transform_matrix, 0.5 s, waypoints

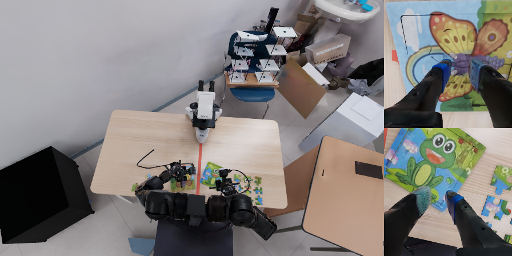R 197 -133 95, 49 11 -87, 23 -97 1, 20. L 223 89 21, 3 -21 -98, -99 -16 0, 20. Camera -101 25 1319, 46 3 -89, 7 -100 1
right matrix: 0.842 0.231 0.488 0.197 0.205 -0.973 0.108 -0.133 0.499 0.009 -0.866 0.095; gripper: 0.020
left matrix: 0.155 -0.987 0.031 0.223 -0.966 -0.158 -0.206 0.089 0.209 0.002 -0.978 0.021; gripper: 0.020

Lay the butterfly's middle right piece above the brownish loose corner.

right matrix: 0.842 0.231 0.487 0.197 0.204 -0.973 0.108 -0.133 0.499 0.008 -0.867 0.095; gripper: 0.021
left matrix: 0.157 -0.987 0.034 0.220 -0.967 -0.161 -0.199 0.089 0.202 -0.002 -0.979 0.013
